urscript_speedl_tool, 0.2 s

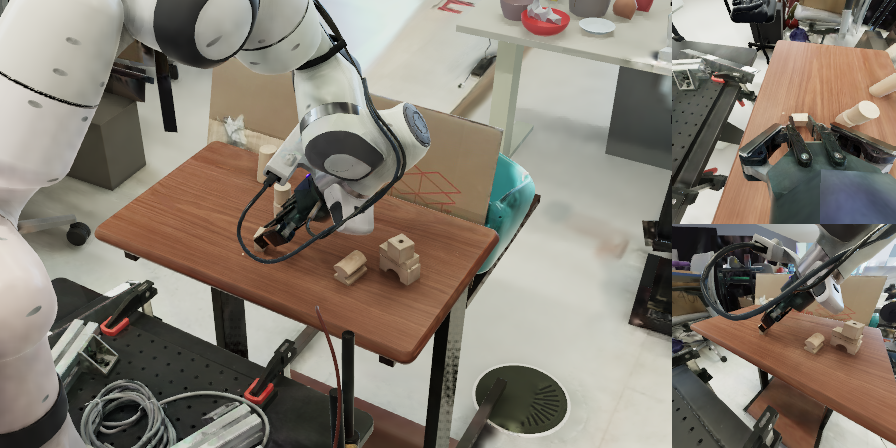R -113 848 1119, -66 72 22, 32 0 95, 28. Camera 876, 0 59 80, 100 0 0

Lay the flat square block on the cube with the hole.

speedl(in_tool([0.033, 0.000, -0.079, -0.03, -0.52, -0.01]), a=5)
rq_move(254)
